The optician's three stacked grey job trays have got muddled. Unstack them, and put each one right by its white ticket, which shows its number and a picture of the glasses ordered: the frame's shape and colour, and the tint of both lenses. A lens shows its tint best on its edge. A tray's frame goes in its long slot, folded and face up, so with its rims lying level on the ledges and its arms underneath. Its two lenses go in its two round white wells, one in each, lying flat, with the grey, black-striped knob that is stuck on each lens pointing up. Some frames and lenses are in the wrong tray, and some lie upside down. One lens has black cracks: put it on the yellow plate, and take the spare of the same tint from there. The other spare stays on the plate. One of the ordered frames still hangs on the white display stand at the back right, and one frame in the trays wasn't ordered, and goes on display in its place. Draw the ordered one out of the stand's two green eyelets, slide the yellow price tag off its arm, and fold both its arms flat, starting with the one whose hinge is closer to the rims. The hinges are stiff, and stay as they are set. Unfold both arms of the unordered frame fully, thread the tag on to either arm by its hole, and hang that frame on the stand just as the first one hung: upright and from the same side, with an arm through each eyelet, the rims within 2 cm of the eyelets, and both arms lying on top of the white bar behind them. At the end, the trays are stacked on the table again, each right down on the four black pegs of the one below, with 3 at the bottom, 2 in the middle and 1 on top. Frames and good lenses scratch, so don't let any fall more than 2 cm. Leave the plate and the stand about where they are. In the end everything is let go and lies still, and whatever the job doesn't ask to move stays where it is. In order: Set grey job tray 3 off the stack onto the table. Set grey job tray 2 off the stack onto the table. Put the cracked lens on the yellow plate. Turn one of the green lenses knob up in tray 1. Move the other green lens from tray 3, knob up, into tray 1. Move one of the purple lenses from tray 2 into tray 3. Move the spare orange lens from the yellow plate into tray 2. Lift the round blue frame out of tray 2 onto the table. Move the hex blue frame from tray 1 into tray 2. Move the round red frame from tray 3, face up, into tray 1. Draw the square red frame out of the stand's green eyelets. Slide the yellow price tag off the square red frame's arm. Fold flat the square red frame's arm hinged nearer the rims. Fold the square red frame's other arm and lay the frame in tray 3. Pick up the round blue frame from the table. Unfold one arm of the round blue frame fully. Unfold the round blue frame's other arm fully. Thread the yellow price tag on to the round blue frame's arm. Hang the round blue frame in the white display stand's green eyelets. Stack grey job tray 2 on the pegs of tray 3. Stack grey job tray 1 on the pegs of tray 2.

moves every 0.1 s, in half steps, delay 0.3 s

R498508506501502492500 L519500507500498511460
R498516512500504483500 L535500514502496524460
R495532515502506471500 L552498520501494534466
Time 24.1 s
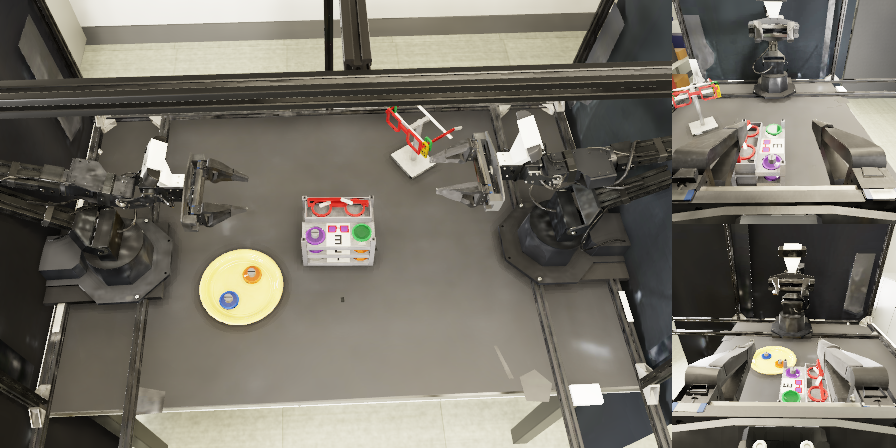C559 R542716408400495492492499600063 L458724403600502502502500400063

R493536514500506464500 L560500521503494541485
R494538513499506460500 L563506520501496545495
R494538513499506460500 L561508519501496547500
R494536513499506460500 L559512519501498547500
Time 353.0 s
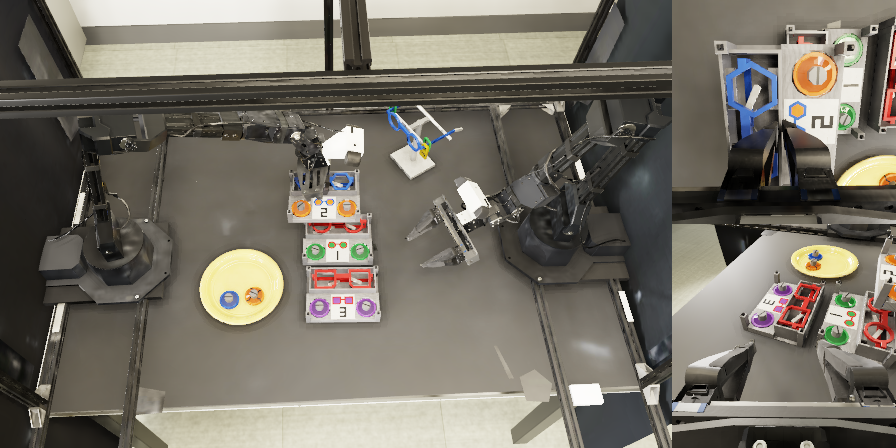C559 R539768397412532465463500593062 L494767432527596500500499400003

L525486435
L529488423499498497498
L524492436
L524500436
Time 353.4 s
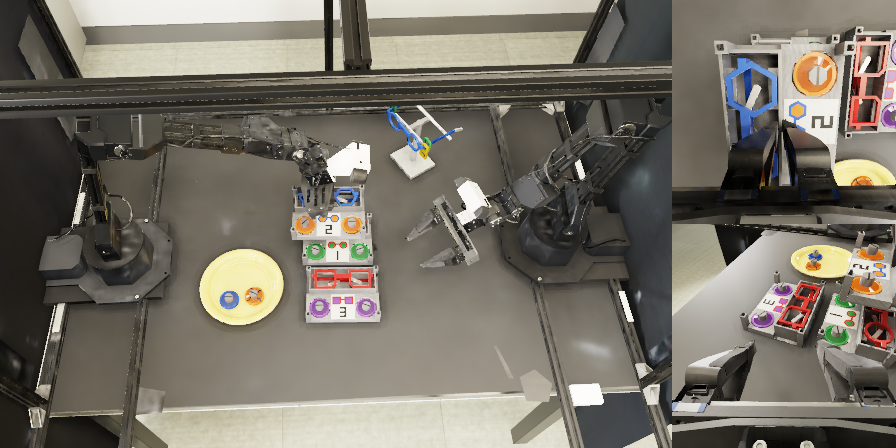C559 R539768397412532465463500593062 L496765420527596500501499400003

L524504432
L528504421500498500498
L523502434
L522508438
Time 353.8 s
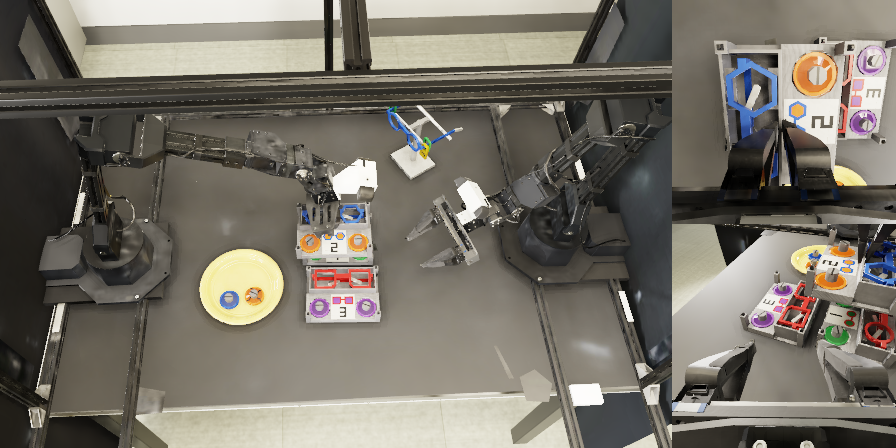C559 R539768397412532465463500593062 L499765409528596499503498400003

L524512445502498501498
L522512444
L519510445
L517506464
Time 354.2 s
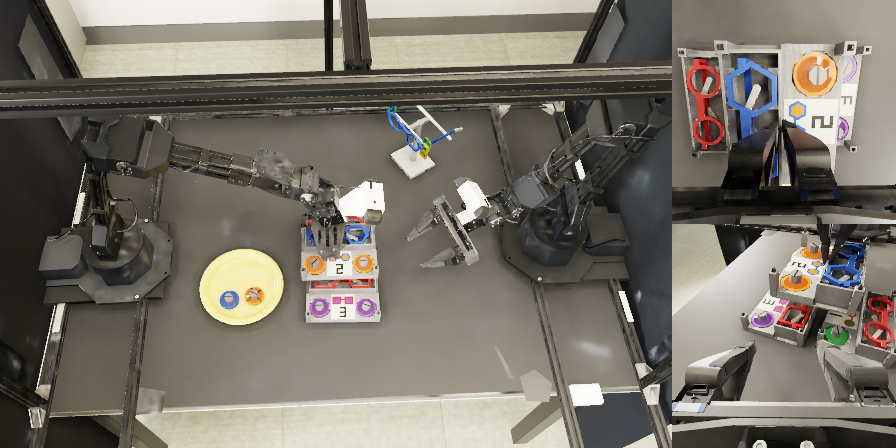C559 R539768397412532465463500593062 L502766397527596499504498400003

L513510475
L508512482500500500498
L507514481
L505514480
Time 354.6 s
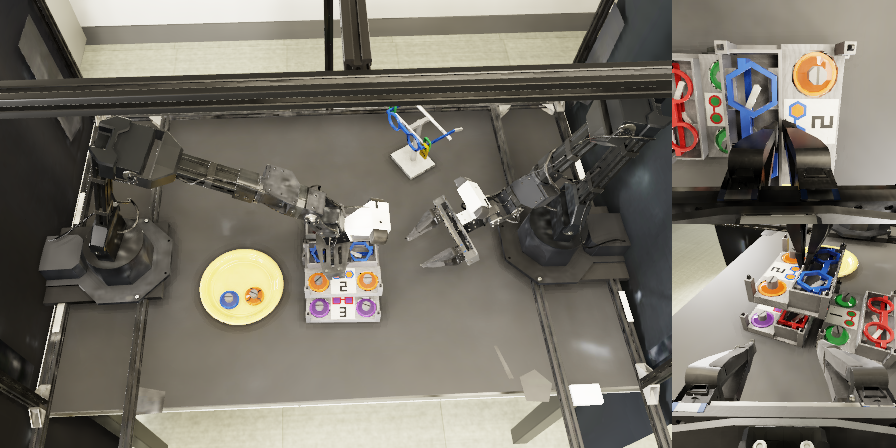C559 R539768397412532465463500593062 L503769390526597499504498400003

L505514480502500501498
L501514484
L501512485
L501512485
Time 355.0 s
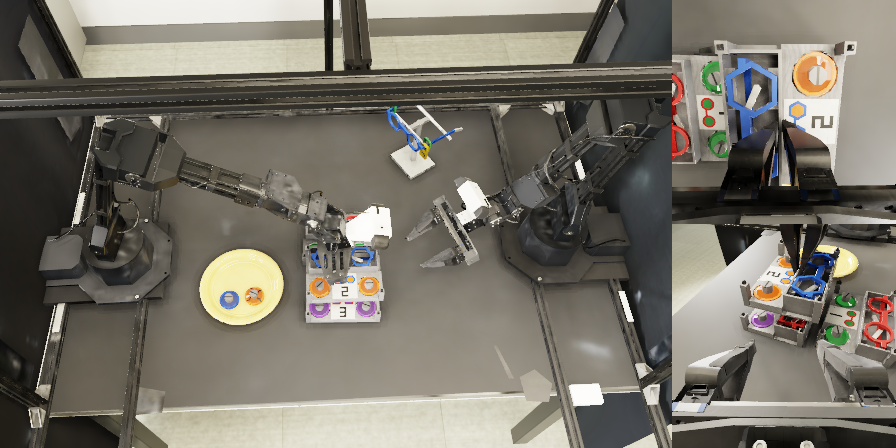C559 R539768397412532465463500593062 L504771388526597499504498400003

L501512490
L501508490
L502504494
L500506494
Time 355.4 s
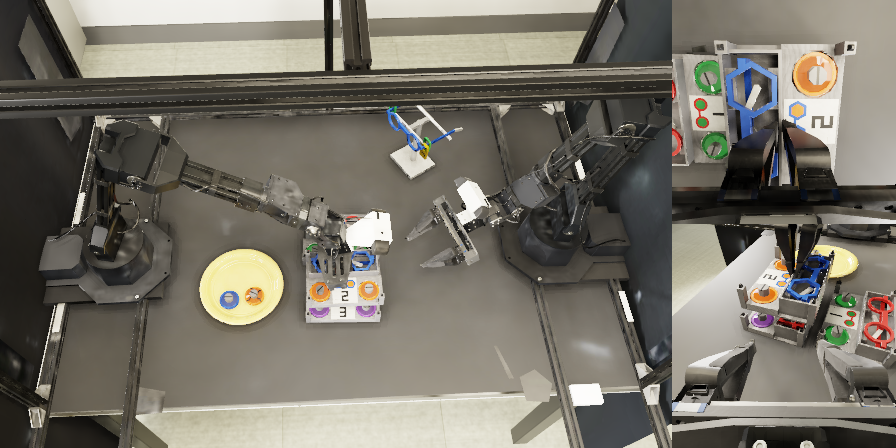C559 R539768397412532465463500593062 L504773386525597499505498400003

L500506494
L502504494
L502504494
hold
hold
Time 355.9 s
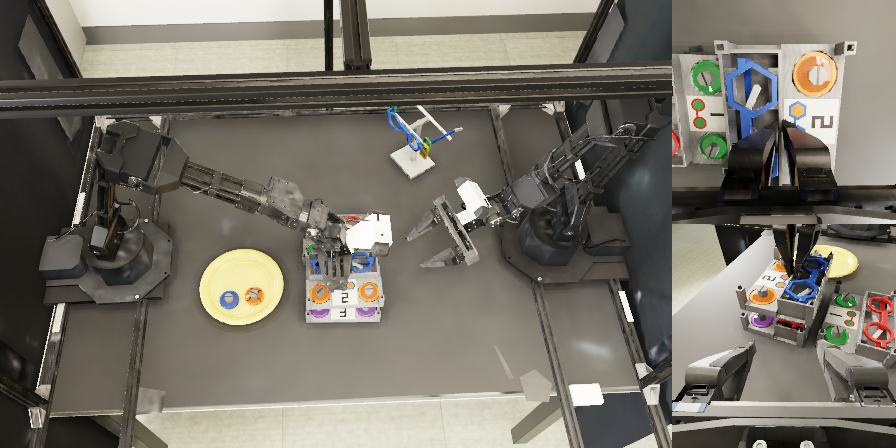C559 R539768397412532465463500593062 L504773386525597500505498400003

hold
hold
hold
hold
hold
L502496501
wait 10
L500502500
L499506497
L498510495502502501498
L496516494
L494518494501504503498
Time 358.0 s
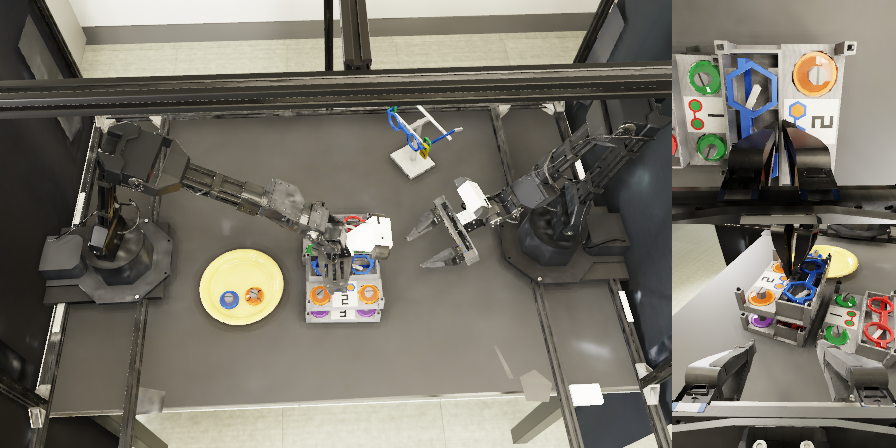C559 R539768397412532465463500593062 L504774385525597500504499400003

L492520493
L491518495
L493514495
L491512495
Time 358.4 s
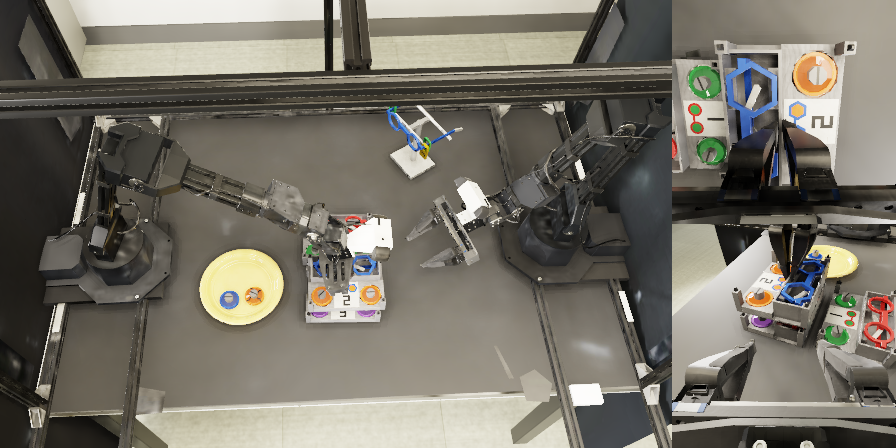C559 R539768397412532465463500593062 L505774385527596500503499400003

L493512495
L492512497
L491510495
L491510495
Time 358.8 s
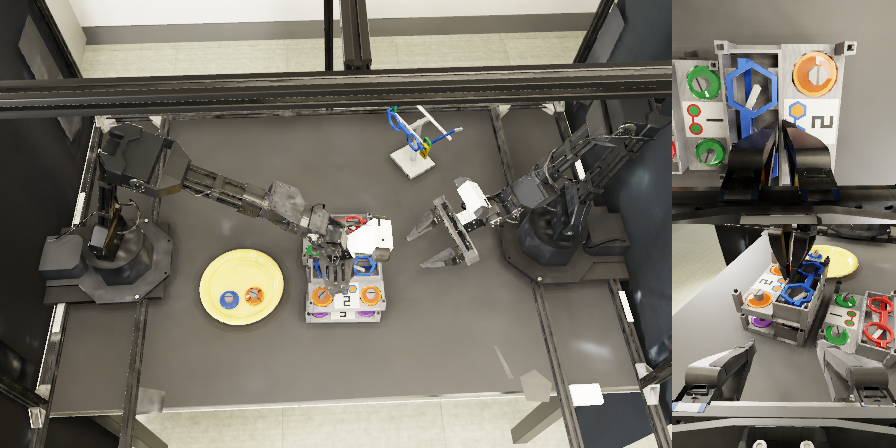C559 R539768397412532465463500593062 L505774384527596500503499400003

L492510497
L494508498
L496506499
hold
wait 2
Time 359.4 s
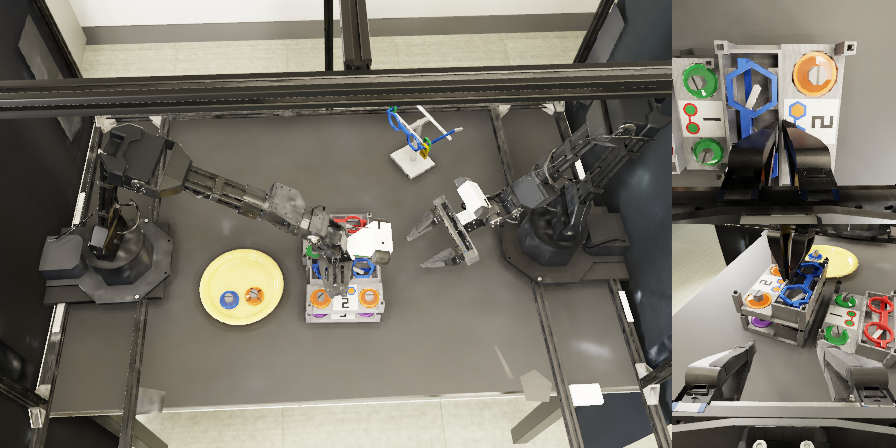C559 R539768397412532465463500593062 L504775384525597500502499400003

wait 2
L500502500
L497504501
L496508501
L497506501
L500508500
L500508500
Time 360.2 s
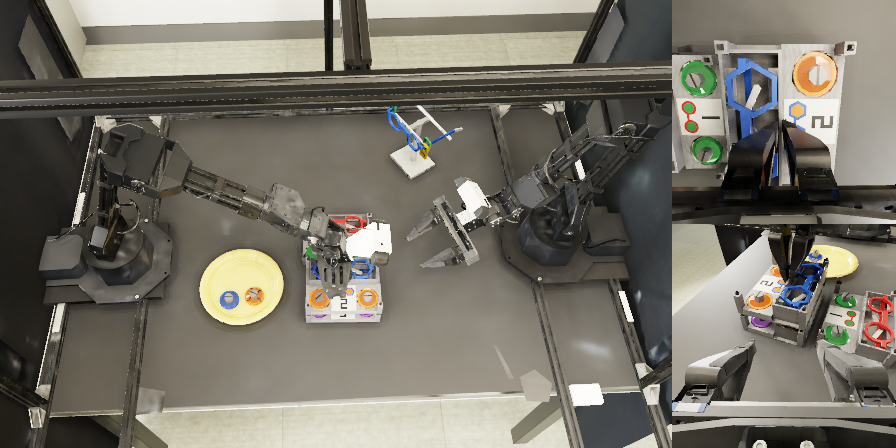C559 R539768397412532465463500593062 L504776384525597500502499400003

L500508500
L502508501
L502506501
hold
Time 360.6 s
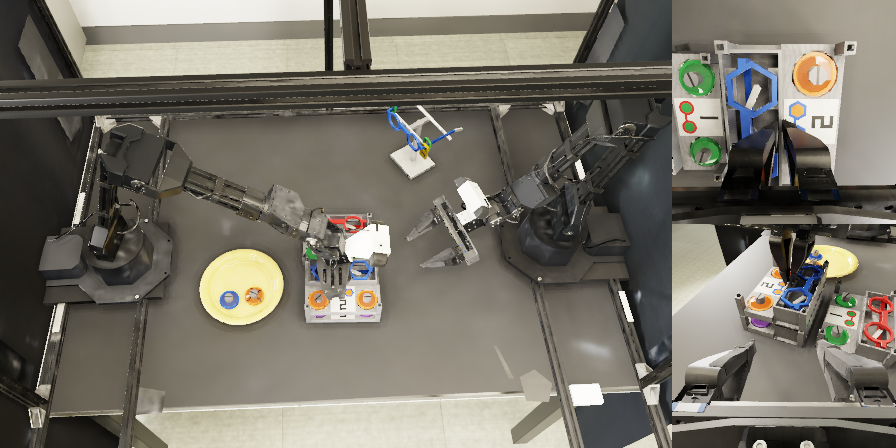C559 R539768397412532465463500593062 L503778384525597500502499400003

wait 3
L500502500501500498514
L498502499503500499512
L500500500501500498508
hold
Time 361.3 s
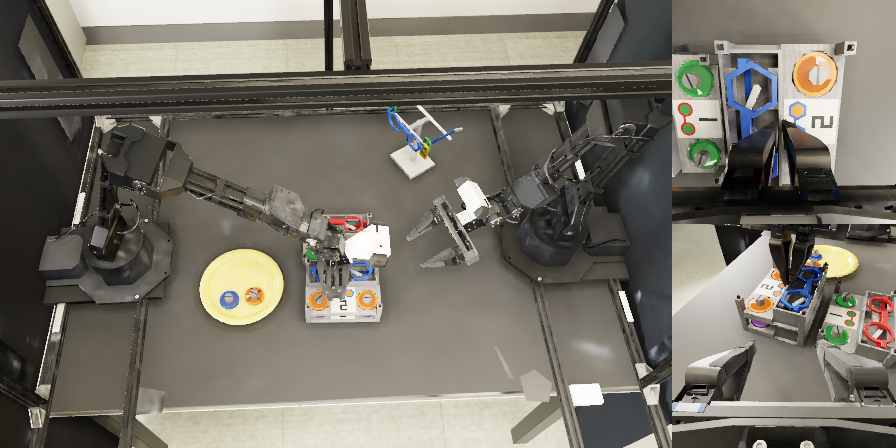C559 R539768397412532465463500593062 L504778384525597500502499400004

hold
hold
L506472500499500497500
L511448500498500493500
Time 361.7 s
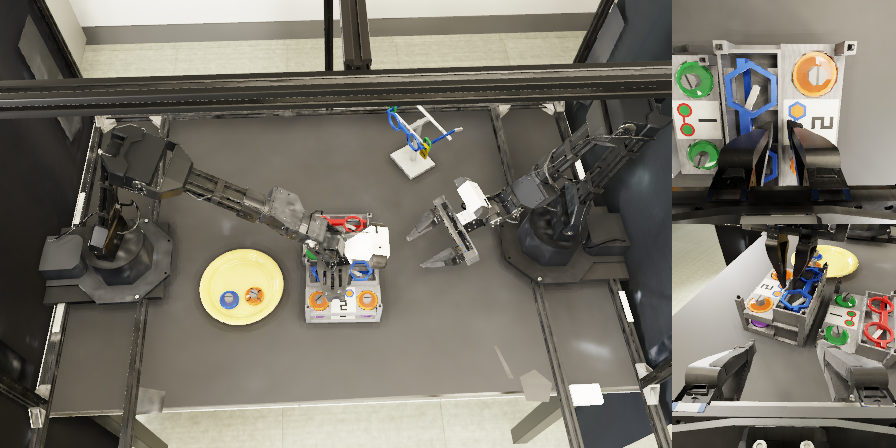C559 R539768397412532465463500593062 L504779384526597500502500400013

L515418518499498491500
L515402537500498489500
L504428563500498494500
L496456583
L495474575499500497500
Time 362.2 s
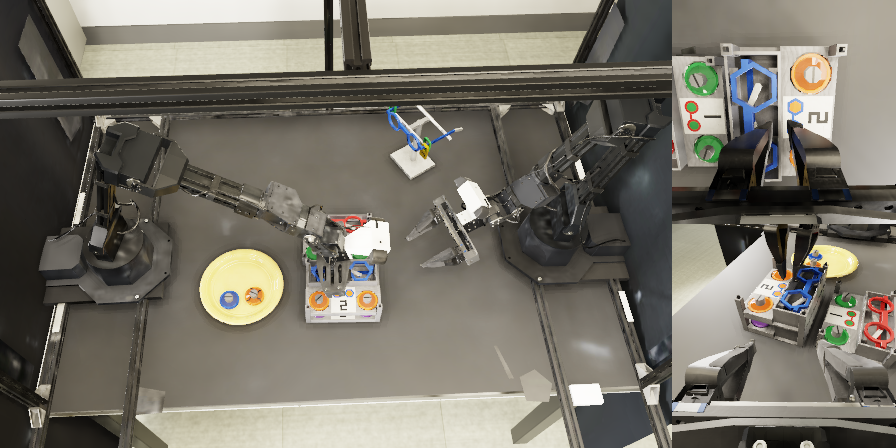C559 R539768397412532465463500593062 L504772384527596500502500400013

L493494574
L493504576500500500500
L494508578
L497514575
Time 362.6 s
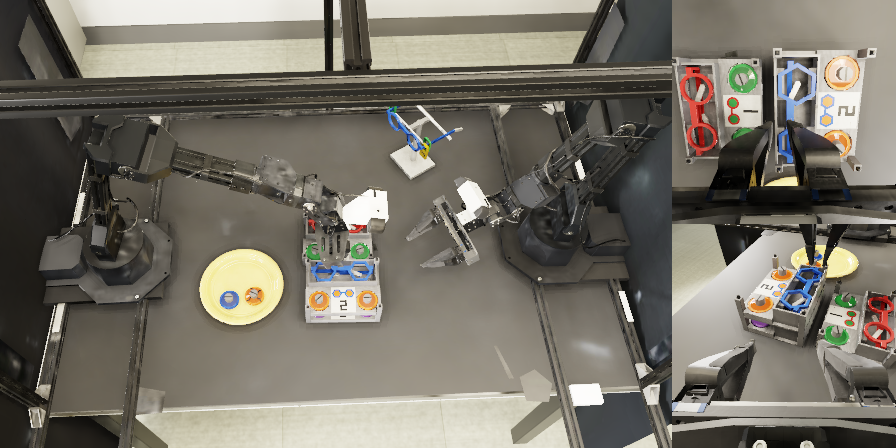C559 R539768397412532465463500593062 L503766396528596500501500400013

L498518565500498500500
L500522555
L499524546
L500518532
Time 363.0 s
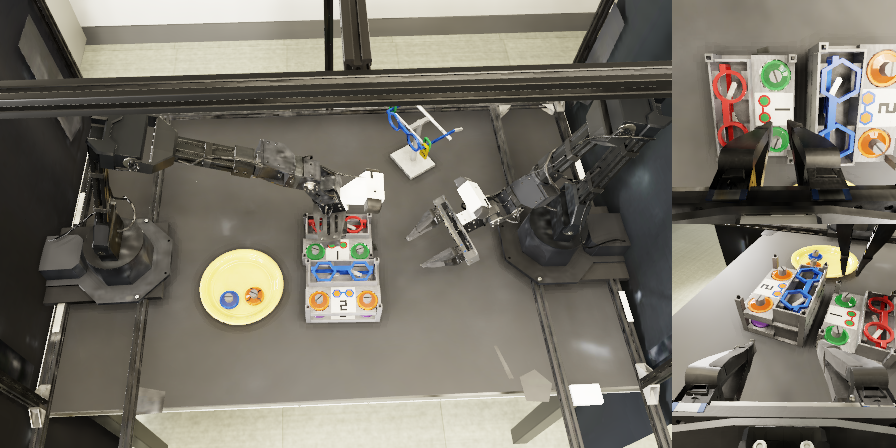C559 R539768397412532465463500593062 L502768408528596500501500400013

L499520521499500502500
L498522512
L498524512
L498524512499498502500
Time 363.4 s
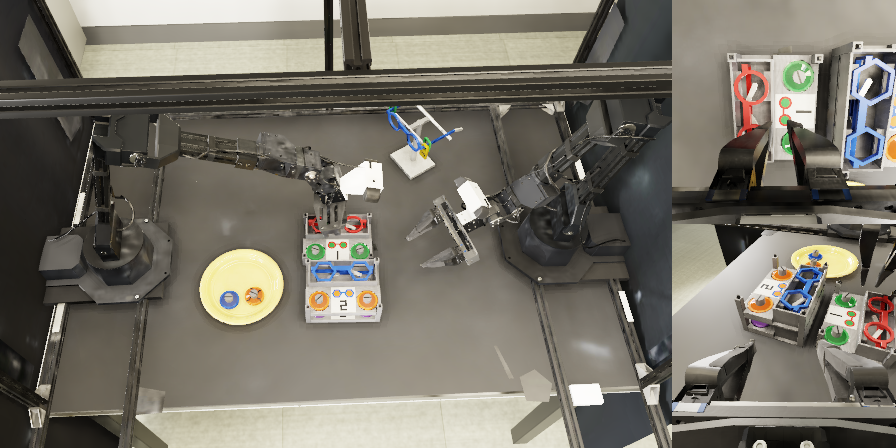C559 R539768397412532465463500593062 L502771415528596500501500400013

L497522514
L498520512
L498520512499498502500
L497518509
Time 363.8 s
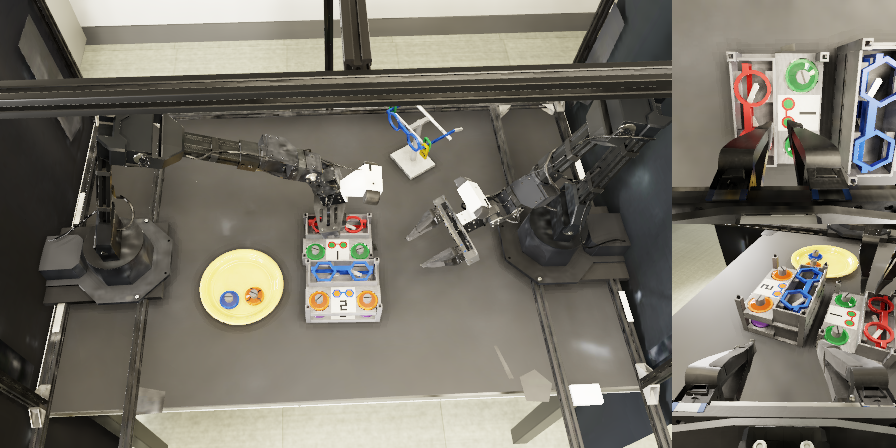C559 R539768397412532465463500593062 L502775416527596500501500400013

L497512509
L497506508
L497504508
L500504506
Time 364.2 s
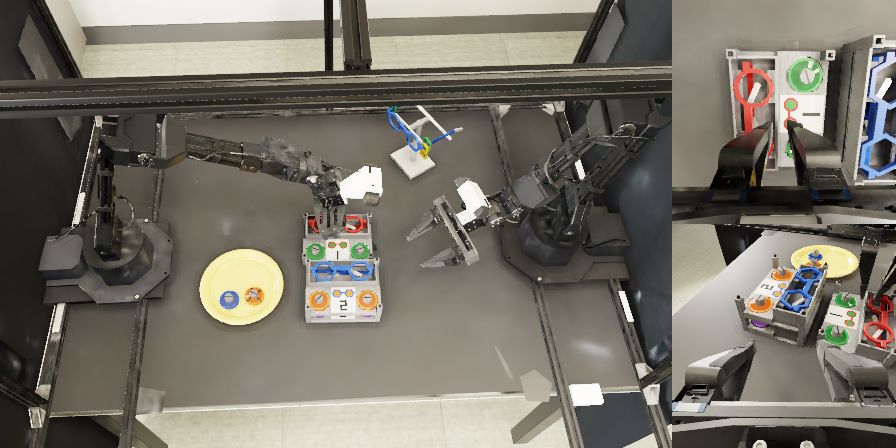C559 R539768397412532465463500593062 L502777416526596500501500400013

L500504506
L500504506
hold
hold
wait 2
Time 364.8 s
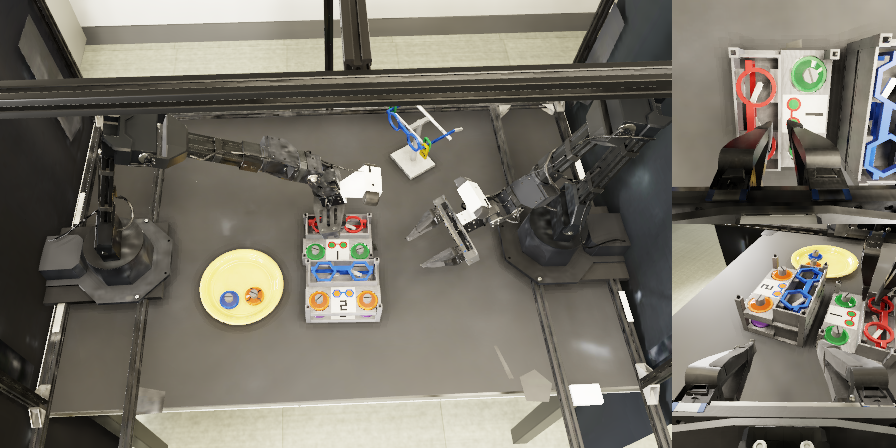C559 R539768397412532465463500593062 L501778417526597500502500400013

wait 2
L500510500
L499522502
L496530499
L497530497
L496524499
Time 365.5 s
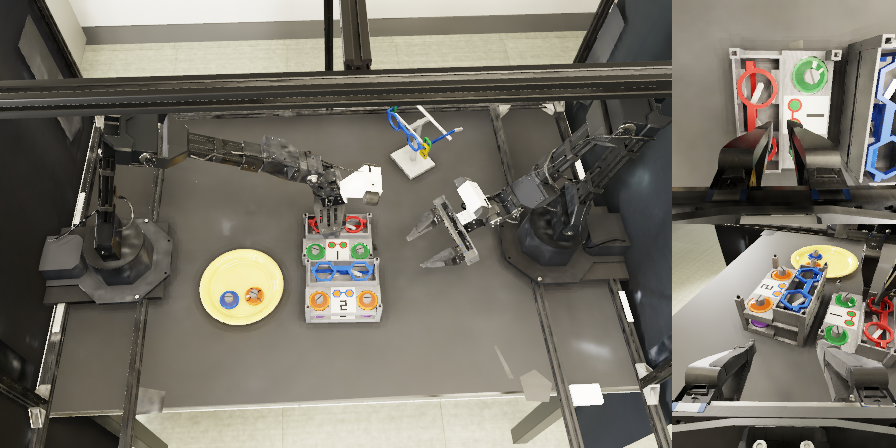C559 R539768397412532465464500593062 L502779417526597500502500400013

L496522499
L496514499
L497514497
L496516499
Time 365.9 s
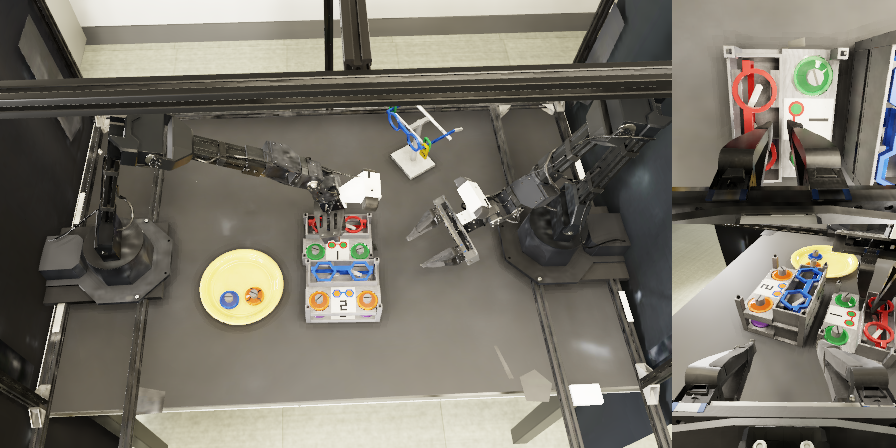C559 R539768397412532465464500593062 L501783417526596500502500400013

L496520499
L494516498
L496510499
L496504499
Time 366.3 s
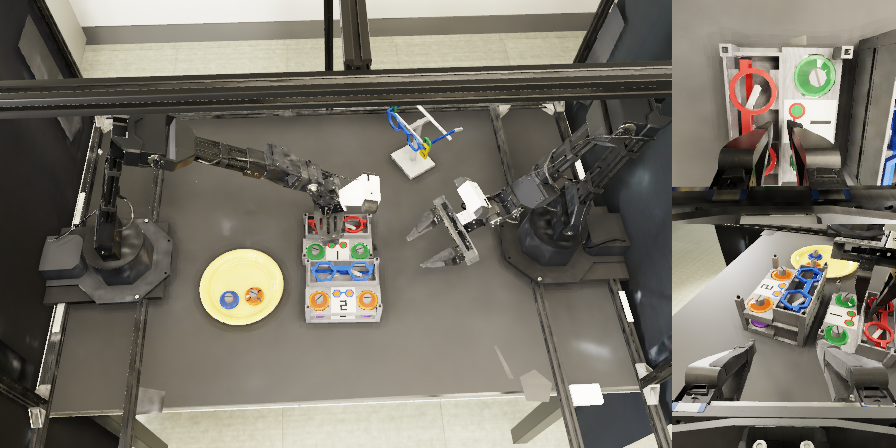C559 R539768397412532465464500593062 L501786417526596500502500400013

L496502499
hold
hold
hold
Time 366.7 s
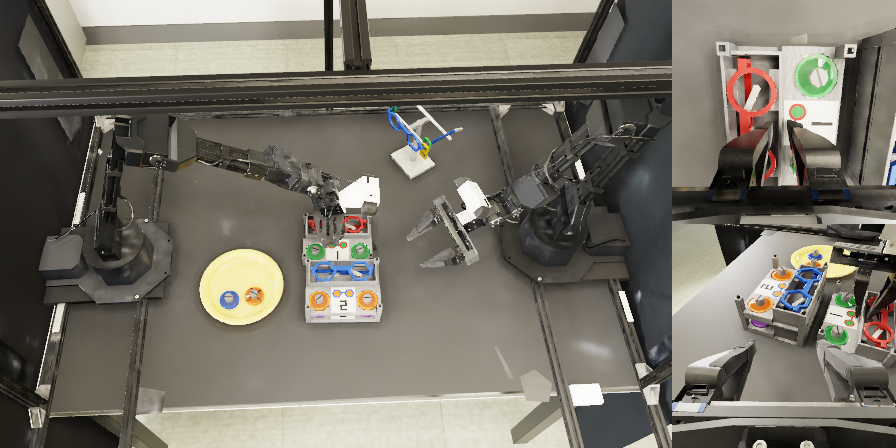C559 R539768397412532465464500593062 L501787417526596500502500400013

L498500499499502502487
L498500499499502502487
hold
hold
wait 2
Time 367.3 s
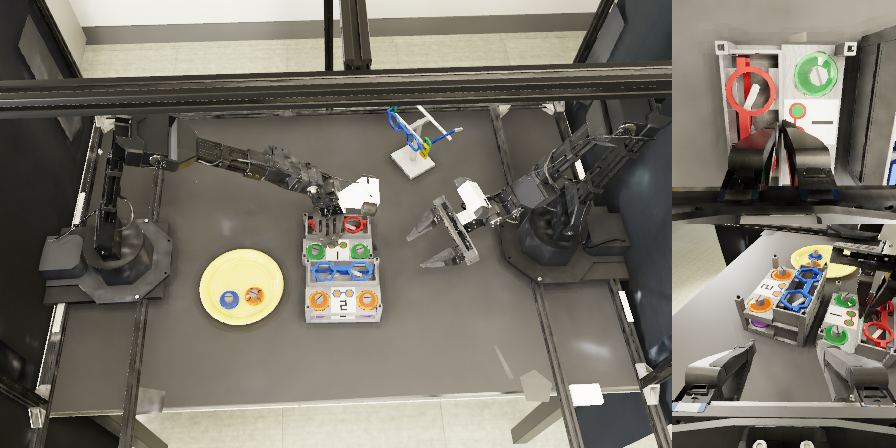C559 R539768397412532465464500593062 L501787417526597500501500400003

L508482494501502496498
L516464491503502492498
L516442491501502492498
L516422491501502492498
L516388491501502492498
L513364488501500492498
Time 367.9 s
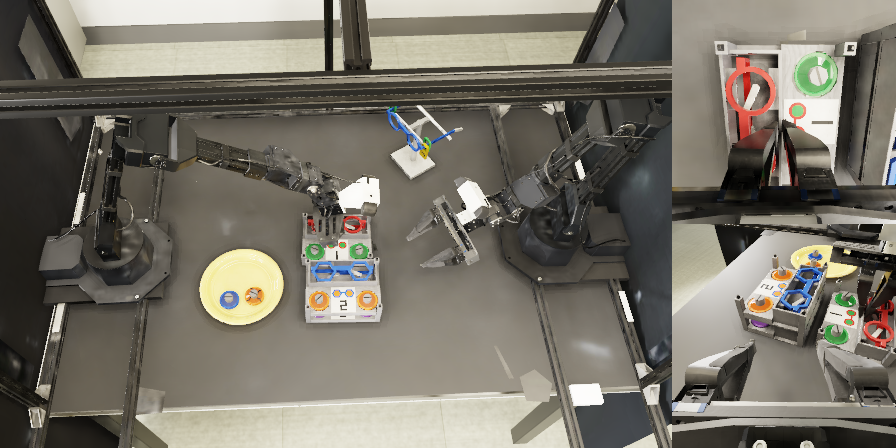C559 R539768397412532465464500593062 L501786417525597500501499400003

L514360467502500488498
L513366443503500486498
L513402420502502488498
L515430410500504489498
